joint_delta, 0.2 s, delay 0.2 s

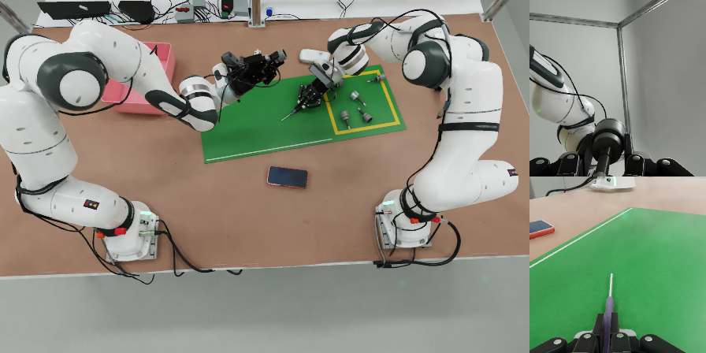R joints 6 55 12 -93 51 105 -145, 468 -160 17, -55 73 -41, 80 60 0, 10. L joints -18 31 -24 -125 -137 86 80, 424 -47 366, 14 -83 54, -9 53 84, 32. Camera -174 26 1018, 31 -2 -95, -4 -100 1

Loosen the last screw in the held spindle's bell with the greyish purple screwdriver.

R496460500474499496510490 L511502490500507503424468
